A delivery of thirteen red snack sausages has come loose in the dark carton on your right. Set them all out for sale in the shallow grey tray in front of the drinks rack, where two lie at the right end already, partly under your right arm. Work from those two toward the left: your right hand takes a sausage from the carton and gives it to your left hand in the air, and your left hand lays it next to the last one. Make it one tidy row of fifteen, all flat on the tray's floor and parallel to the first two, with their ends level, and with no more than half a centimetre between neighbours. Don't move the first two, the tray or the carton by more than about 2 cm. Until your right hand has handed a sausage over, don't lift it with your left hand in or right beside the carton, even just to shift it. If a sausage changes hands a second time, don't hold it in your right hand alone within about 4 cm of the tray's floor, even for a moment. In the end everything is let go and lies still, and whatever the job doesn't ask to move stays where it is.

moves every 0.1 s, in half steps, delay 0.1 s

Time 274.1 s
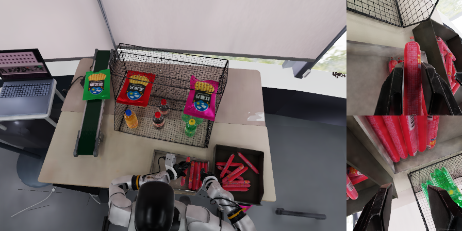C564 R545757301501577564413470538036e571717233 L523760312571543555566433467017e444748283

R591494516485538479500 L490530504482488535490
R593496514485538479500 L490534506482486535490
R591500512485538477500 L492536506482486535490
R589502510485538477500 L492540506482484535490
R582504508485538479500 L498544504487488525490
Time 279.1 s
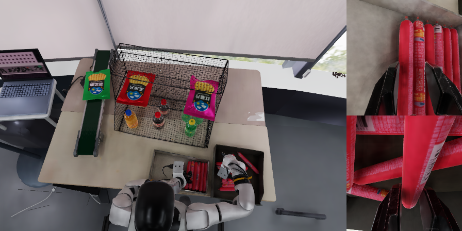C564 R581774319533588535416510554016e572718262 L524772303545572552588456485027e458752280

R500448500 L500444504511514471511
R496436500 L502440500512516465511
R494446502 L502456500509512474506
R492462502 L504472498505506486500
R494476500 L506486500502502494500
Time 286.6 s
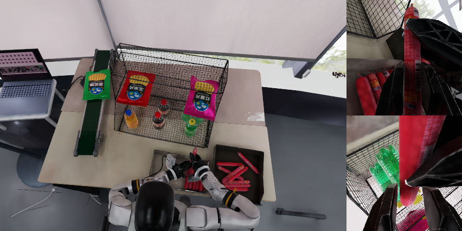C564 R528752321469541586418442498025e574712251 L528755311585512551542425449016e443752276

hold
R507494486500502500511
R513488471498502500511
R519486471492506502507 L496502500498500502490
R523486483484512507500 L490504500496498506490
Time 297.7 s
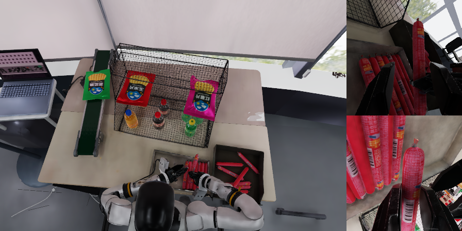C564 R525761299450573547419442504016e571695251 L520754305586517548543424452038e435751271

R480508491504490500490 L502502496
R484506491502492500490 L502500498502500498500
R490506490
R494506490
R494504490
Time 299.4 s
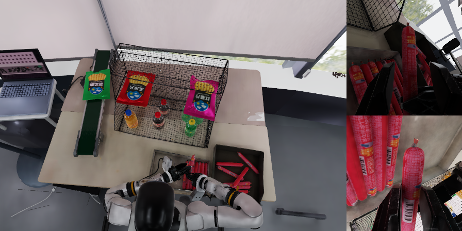C564 R522763298449572546418442499016e571697252 L525753307587515548540423450038e439752273

L523510523496498504490
L513508515498498504476
L504504510498500502480
L500502506500500502490
L500498504500500500494
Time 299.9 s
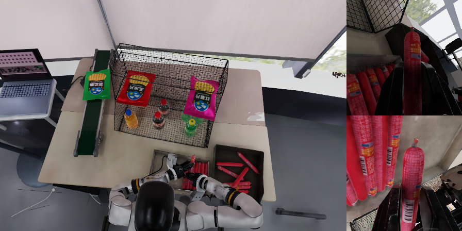C564 R522763298449572546418443499016e571697252 L528755310586517548542423452016e444752276

L500498504500500500494
L500500504500500500493
R498500500500500500514
R498500498500500500509
R500500498500500500505
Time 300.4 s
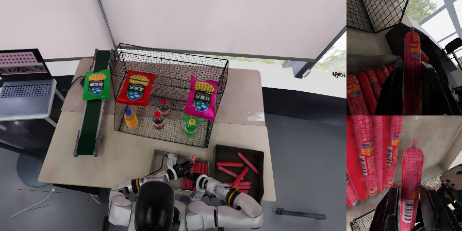C564 R522763298449572546418443499022e571697252 L529755310586517548542423452016e444752276

hold
hold
hold
R516486497500502498512
R528474493498504496512
R548472504494514490506 L494500500498498504490
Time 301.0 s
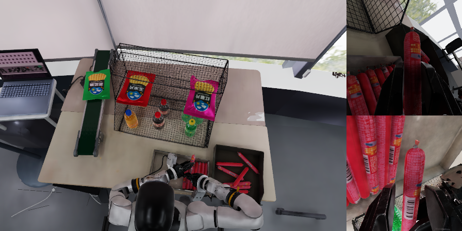C564 R524762297451573547417444500032e571696251 L529755311586517548542423452016e444752276

R557478517489524488500 L490502500496498506490
R551486522492522490500 L490502498496498506490
R559490519492522490500 L484506499494496510490
R569490517491522488500 L476510499493492516490
R577490516491524486500 L474512499491492518490
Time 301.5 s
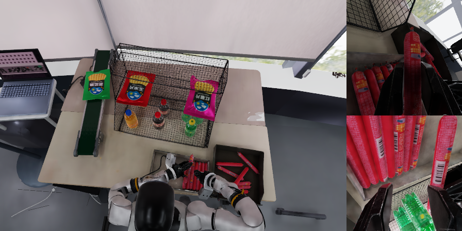C564 R536758299464580548413452514036e568690246 L526756311583524550548424456016e443752277

R579490514493524488500 L474512497491492520490
R583490512493524488500 L472514499489492523490
R585492510493524488500 L472516497489492523490
R584494508493524488500 L474518499489490523490
R588496508493524486500 L476520499489490523490
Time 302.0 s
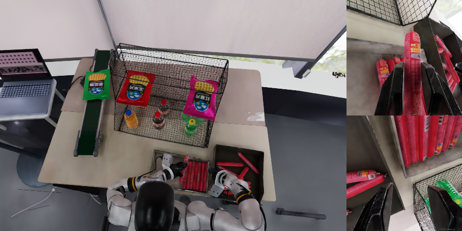C564 R553757301480586547413463532036e567688245 L520759311574541553563431465016e441750278

R588496506495522486500 L478518499489490523490
R586498506495522488500 L482520499489490523490
R586500506495522486500 L484522497489490525490
R582500506495522486500 L484522499489490525490
R586502504493522484500 L486526499487490525490
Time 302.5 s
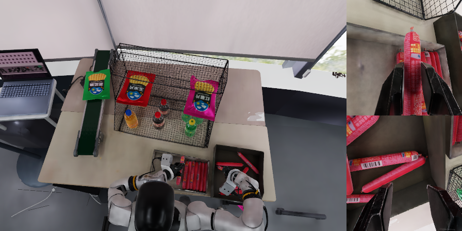C564 R571758301496590544416473548036e567689246 L516763311561557554577440476016e443750280

R590506504493524484500 L488530497485490527490
R580504504495520486500 L490528496487492525490
R574504505497520486500 L494530498491494518490
R566506505497518486500 L498530498495496512490
R558506503497518486500 L502528498498498508490
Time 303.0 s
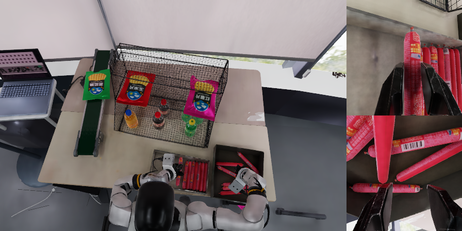C564 R586762302510592538422483560036e570693249 L514768311549570552586451485016e447750282

R550502504497516488500 L502524500498498506490
R540500504498512490500 L500520500
R526496505500508494500 L502520500
R516492503502504496500 L504520500
R510490506 L506520500
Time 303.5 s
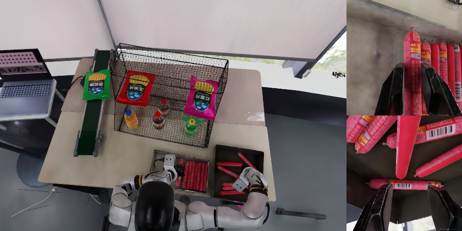C564 R594764302518592534426490567036e571696252 L515772310546572552588454487016e448750281

R508490506 L504516500
R510490504 L504516500
R508492504 L504518498e505510486
R506494504 L504516498e505510486
R504496502 L502508500
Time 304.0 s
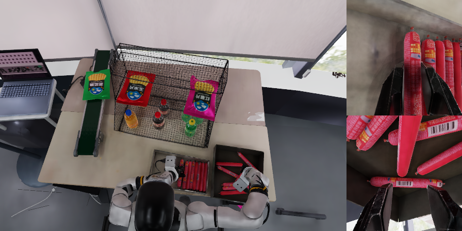C564 R594763302519592534427490567036e571696252 L516776310546572551588454487016e449751280

R504496502 L498504502
L498504502
hold
L498504500
L498504500
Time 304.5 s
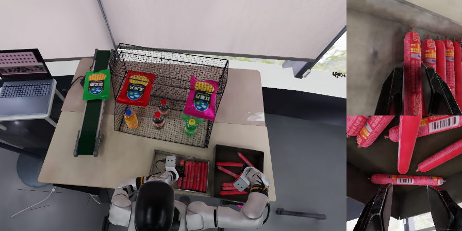C564 R595763302520592535427490568036e571696252 L516776310546572552588454486016e449752279

L498504500
hold
hold
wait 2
R502508502496500500500 L498498496500500502506
R504516504492500502500 L498494494
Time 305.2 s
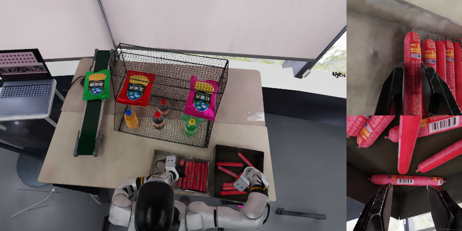C564 R595763302519592535427490567036e571697252 L516776310546572552588454486016e449752279

R508526504486502503500 L498494494500500500514
R512534503480502503500 L502494494
R512536501478502501500 L504494496
R512536497478502501500 L502498498500500500492
R514532497486502499500 L499496486500500500491
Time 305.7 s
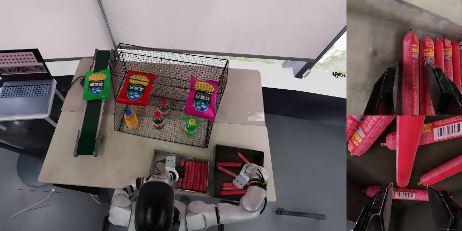C564 R596770304517596524427496568036e572704259 L516776310546572552588454487027e450752279

R512532497492500500500 L499492472500500500495
R510526500498500498492 L502488466
R506524502498500500492 L505486470
R504516502500500500489 L511486481502502496508
R504510498498500498493 L516488489502502496508
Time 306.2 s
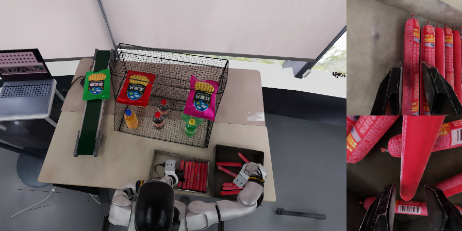C564 R597776304517597519427499569027e572709263 L515775305544573552589455487022e450753276

R500502500500500500482 L516490493
R500502498498500500485 L514494495
R498502498498500500492 L508492498
R498502498498500500492 L506490500
R498484500500498500492 L502482500
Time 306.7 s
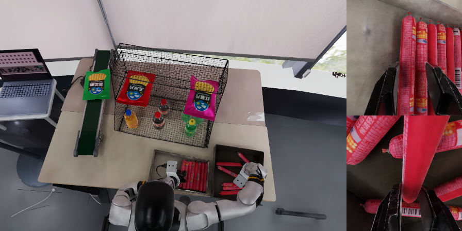C564 R598777304517597519427499569016e572710264 L517774304545573552588455487028e451754276

R498466500 L500474500
R498442500506500506490 L500460498504506490500
R496430504511500512490 L498452498507510482500
R492424506513500515490 L498446498511516471510
R492424504513500515490 L502442496512520465510
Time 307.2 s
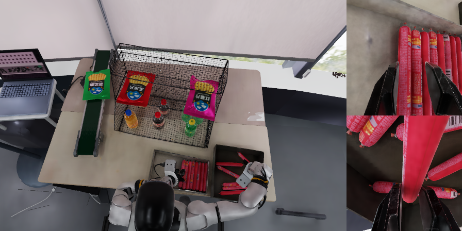C564 R598766304514596522427495568016e572705262 L516768305550568554585451483030e449753277

R500452496506502508490 L504460494507514476506
R498480496 L508474494503508486500
R498496500 L508488496500504494500
L506492496
L504494496
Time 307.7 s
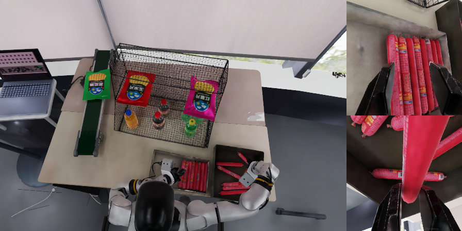C564 R598759304510596525428490568016e572703261 L516763305560560553578442476038e444752277

R498498502 L504494496
L504494498
L502496500
hold
hold
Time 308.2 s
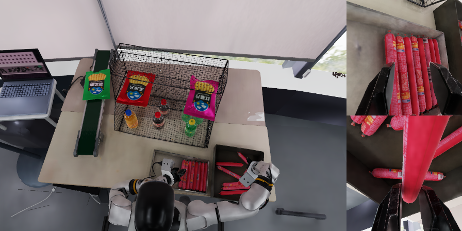C564 R598759304510596526428489568016e572702261 L516763304561559552577441475038e444752277

hold
hold
R488496503504496502490 L498496500502500496500
R476492505510494502490 L498492502504502494500
R464488512516492503490 L494490504506502490500
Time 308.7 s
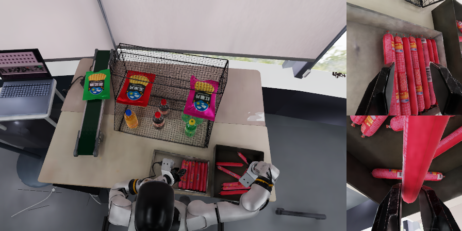C564 R597758304510596527427489568016e572702260 L516762304563558552576440474038e443751277

R455488520518490505490 L494488506507502488500
R449488522520490507490 L494486506509502486500
R449490518520490505490 L496484506511504483500
R445490519520490505490 L498484506511504483500
R441490521520488507490 L498486506509502486500
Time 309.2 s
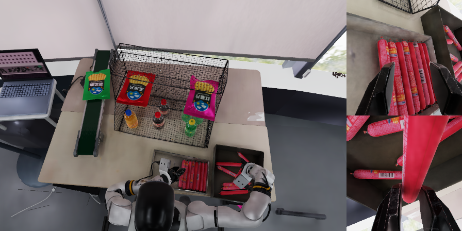C564 R589755306506592539424479561016e571696252 L515759305570548553569434469038e439751275

R437490519520488507490 L500488504509502486500
R435492519520490505490 L500490504509502486500
R431492519522490505490 L500490504509502486500
R427492519524488507490 L500492504509502486500
R423492520524488507490 L502494504509502486500
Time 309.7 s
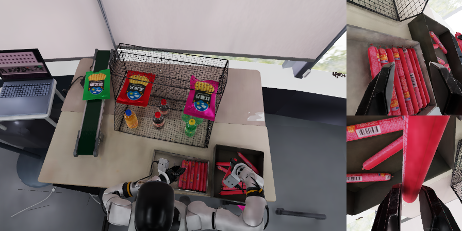C564 R575753309499585553420468550016e568690247 L516756305577536553559428462038e436751273

R421494520524488507490 L504496504509502486500
R419492522524488507490 L506498502509502488500
R419490522526488507490 L506500500509504488500
R421490522526488505490 L508500498509504488500
R425492519526486505490 L510502496509504488500
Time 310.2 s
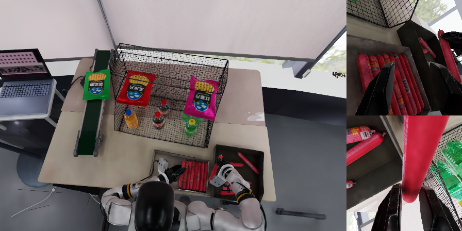C564 R558751313490574567418456537016e567689245 L518754305582523553549425456038e435752270

R427494519526486503490 L512502495507502488500
R427496517526486503490 L514502493507504486500
R431498513526486503490 L508504496506502492500
R437498513526486503490 L504506496
R454496508520490501490 L502504496
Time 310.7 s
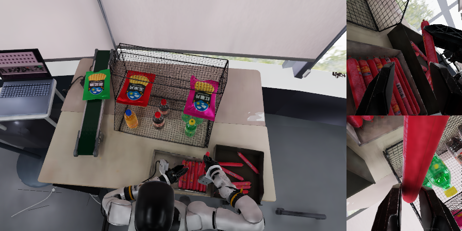C564 R543751317482559578418447521016e569693249 L520754305585512552541423451038e436753268

R460496508518490501490 L500504496
R462498506516490501490 L500504496
R460500504516490501490 L500504496
R470498503514492501490 L500504498
R474496501514492501490
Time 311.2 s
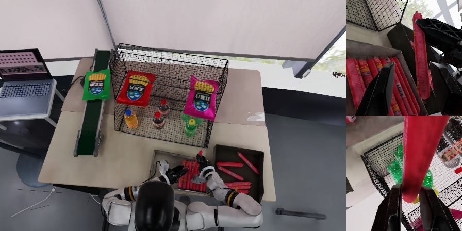C564 R535751319477550584418444511016e572699253 L520754305585512552541423450038e436753267

R474498501512490501490
R474498499512490501490
R474500501512492501490
R474500501512492501490
R478498501510492502490
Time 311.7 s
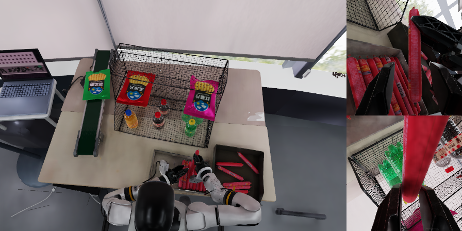C564 R531752320474543586418443503016e573704255 L520755305585512552541424451038e436753267

R486496499506494500490
R488496497504496500490
R488496497
R488496497502494502490
R488496497502494502490
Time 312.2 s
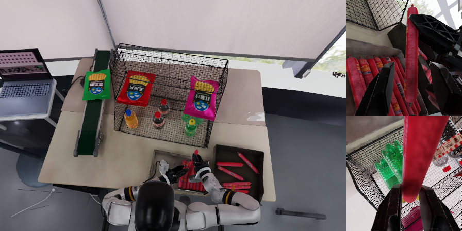C564 R531752320473541587418443501016e573706256 L520755305585512552541424451038e436753267

R490498496
R494498498
R496500498
hold
hold
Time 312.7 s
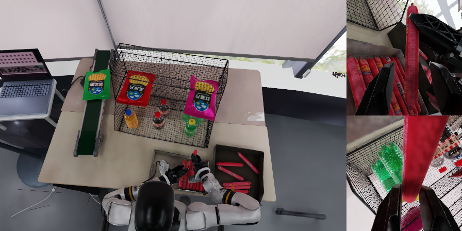C564 R529751320471540587418443499016e573706256 L520755305585512552541424451038e437753267

hold
hold
L510500508502500498500
L521500513504498498500
L531502521506498498500
L533504523508498500500
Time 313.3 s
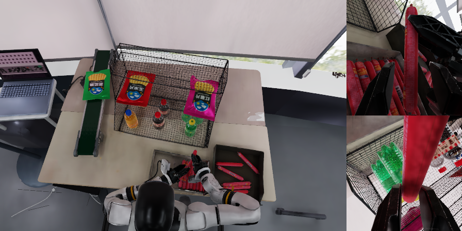C564 R529751319471540587418443499016e573706256 L523755306585510552540423450038e439754268

L529504523506498502490
L523504519504498502490
L513502511502500500476
L506500506500500500480
L502498502500500500490
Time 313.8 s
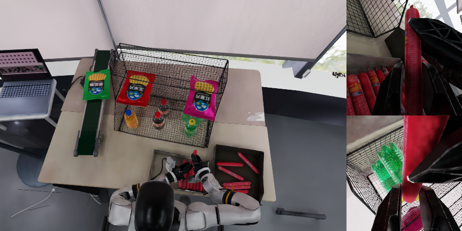C564 R529751319471540587418443499016e573706256 L528756309584509553541425448017e444755270

L500498504500500500494
L500498504500500500494
L500498504500500500494
R500500500500500500514 L500498502
R498500500500500500509
R500500500500500500505
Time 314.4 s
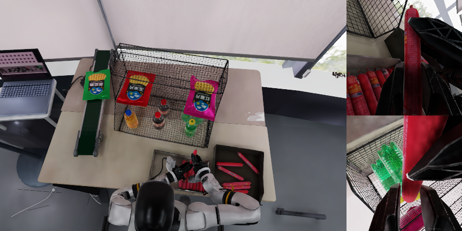C564 R529751320471539587418443499022e573706256 L528755310584509553541425448015e445755271

hold
hold
hold
R509494484496504502511
R517486469494506502511
R527488471486518509507 L494500500498498504490
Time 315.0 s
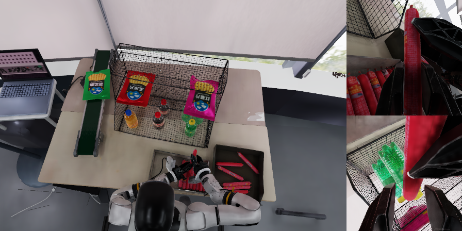C564 R530751318472540587418443500032e573704255 L528755310584509553541425448015e444755271

R531494481479526513500 L486504499496496508490
R535502486475530515500 L470508499491494516504
R538502490477528513500 L458512500487490523500
R538506492477526513500 L454516496483488527490
R542506494479526513500 L454516494483488529490
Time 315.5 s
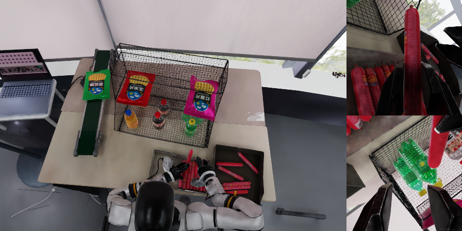C564 R538749314484551584424439523036e570695250 L522757310580522557552428455015e441754271

R544508496477528513500 L456520494481488529504
R550510498476528511500 L458522494481488531500
R558512497475530513500 L464524494483488531490
R564514497473534513500 L466526492483488531490
R570514499473536513500 L470528491483486531504
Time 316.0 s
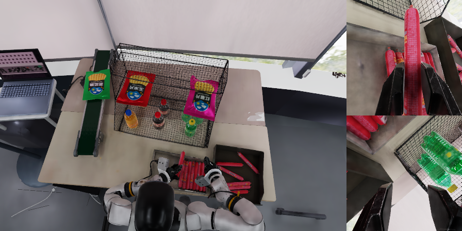C564 R548751313495565576435440547036e568690247 L513762309566546559571437469015e438752273

R570514501473536513500 L474526491481486531500
R574512503473536513500 L480530491481486531490
R574512505475536515500 L483534489481488531490
R572512505475536515500 L491542488487492523504
R572512507477536513500 L499548488493496514500
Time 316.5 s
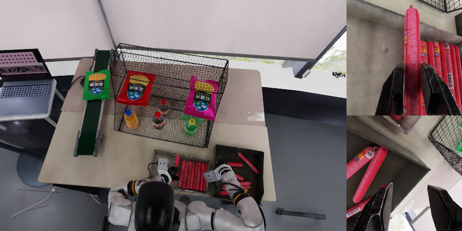C564 R562755312506580560456449573036e568690247 L509767307549566557585451484015e443752275

R570512507477534513500 L502546490496496508490
R570510507479534513500 L506538494
R568508507479534513500 L506530496502498502504
R562506507480534511500 L504524498
R542500508488524507500 L502516498500500500490
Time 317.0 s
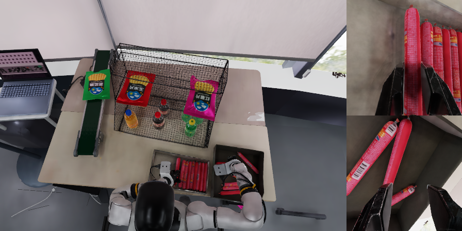C564 R576760311511591539479463591036e570695251 L510775304545569556588454487015e444754273

R536498508492522506500 L500510500
R532498509492520506500 L500506498500500500504
R532498509492520508500 L498506498
R524494509496516506500 L498506498500500502490
R520494509498514504500 L498506500
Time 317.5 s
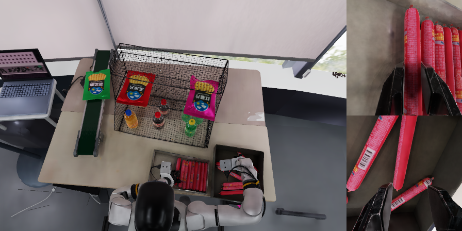C564 R583763311512595528493473596036e572700255 L510776304546569556587453486015e444754272

R518494509498512504500 L498504500500500502504
R518494509498514506500
R518494507498514506500 L498502500500500502490
R518494509498514506500
R514492509500510504500 L498502500500500500504
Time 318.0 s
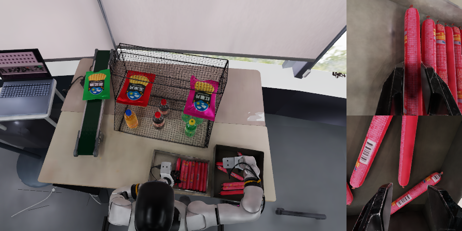C564 R587764311511597521501479598036e572702258 L510776304545569556588454486015e444754272

R508490510502508502500
R504488510504506502500 L500500500500500500490
R501488512506504502500
R501488512506502502500 L500500500500500500504
R501488512506502502500
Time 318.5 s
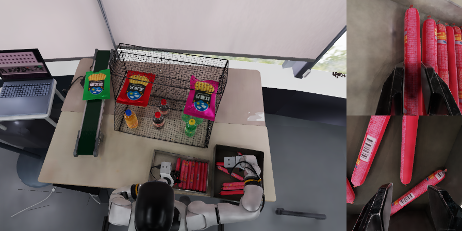C564 R588765311511598519503481598036e572703259 L510776304545569556588454486015e444754272

R500490508 L500500500500500500490
R500494504
R500496502 L500500500500500500504
hold
L500500500500500500490
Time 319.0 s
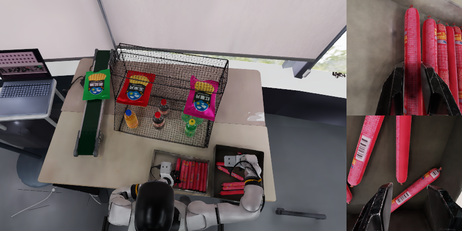C564 R588763312511597521504479598036e572703259 L510776304545569556588454486015e444754272

hold
L500500500500500500504
R502508502494500500500 L500498494500498500500
R504518502488500501500 L499498488500496502490
R508532498478500501500 L499498488500498500506
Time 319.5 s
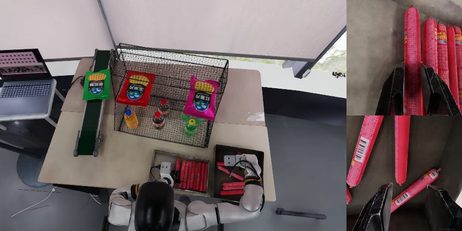C564 R587764313510598520505480598036e572704260 L510776304544570557588455487015e444755272

R512540493472498499500 L502498492
R514540491470498497500 L502498496500500498514
R515538487472498495500 L504496496500500500505
R515536487480500497500 L504498498
R513536487486500497500
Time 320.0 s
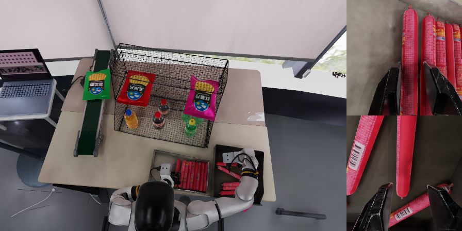C564 R587772313508600504503496600036e570712268 L510776303544570557588455488022e445755271

R512532489492500496491 L504494498
R510530492494498496491 L506488498
R508522492496498496489 L514488497500502498507
R508514490496500496493 L522490495500502498507
R506508490496500496483 L520494495500502498505
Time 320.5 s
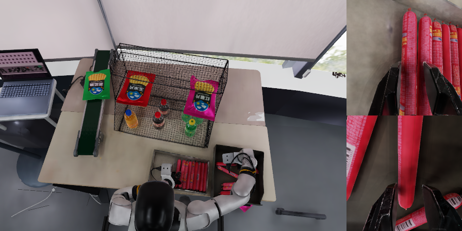C564 R589777313508600501503499600023e569716272 L511774303543570557588455488025e446755271

R506506492496500498485 L516498497
R506506492496498498492 L510496500
R506506492496500498492 L506494500
R506488492498498498492 L500486506
R510470492 L497478512
